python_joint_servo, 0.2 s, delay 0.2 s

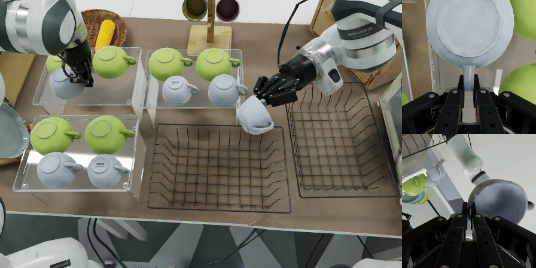R joints -22 14 29 -114 61 73 81, 388 -73 267, -63 76 -12, -70 -50 51, 6. L joints 22 -7 -25 -121 0 114 -94, 513 375 176, -2 7 -100, 100 5 -1, 12. Camera -8 4 855, 47 6 -88, 6 -100 -3
right.servo_j([-0.377, 0.236, 0.512, -1.985, 1.057, 1.270, 1.418])
right.gripper.move(0.006)
left.servo_j([0.378, -0.119, -0.436, -2.112, 0.007, 1.988, -1.639])
left.gripper.move(0.012)

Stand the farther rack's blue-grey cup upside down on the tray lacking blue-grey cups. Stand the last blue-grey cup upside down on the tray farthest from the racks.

right.servo_j([-0.382, 0.212, 0.508, -2.001, 1.078, 1.263, 1.423])
right.gripper.move(0.000)
left.servo_j([0.379, -0.120, -0.435, -2.107, 0.013, 1.992, -1.643])
left.gripper.move(0.000)
